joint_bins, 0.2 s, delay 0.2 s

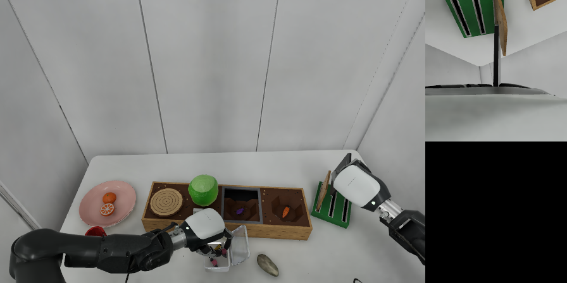R joints -17 -69 21 -11 -87 -5 -7, 507 -375 232, 70 -28 -66, 50 85 16, 6, tips -56 140 170, -51 168 164, -41 122 106, -58 127 97, -85 124 93. L joints -61 44 -94 -22 8 19 10, 355 6 87, -11 -34 -93, 53 -81 23, 13, tips -6 136 183, -6 169 178, 5 124 115, 24 129 113, 45 130 116. Camera 13 36 834, 74 -1 -68, -2 -100 -1

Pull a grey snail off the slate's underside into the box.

131 133 134 132 111 133 128 0 128 128 128 128 128 128 128 128 128 128 128 128 128 128 128 134 126 128 134 133 125 129 10 128 128 128 128 128 128 128 128 128 128 128 128 128 128 128
